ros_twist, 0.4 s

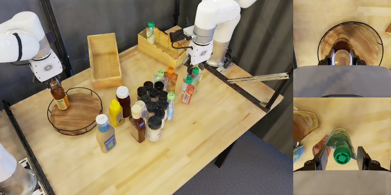R -78 -274 156, 0 0 -100, -18 -98 0, 53. L 205 255 184, 0 0 -100, 1 -100 0, 29. Camera -526 371 890, 49 -40 -78, -63 -77 0

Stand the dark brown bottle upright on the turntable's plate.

right_twist: {linear: {x: -0.001, y: 0.002, z: -0.004}, angular: {x: 0.01, y: 0.00, z: 0.00}}
right_gripper: {position: 0.054}
left_twist: {linear: {x: 0.001, y: 0.000, z: -0.003}, angular: {x: -0.01, y: 0.00, z: 0.00}}
left_gripper: {position: 0.014}
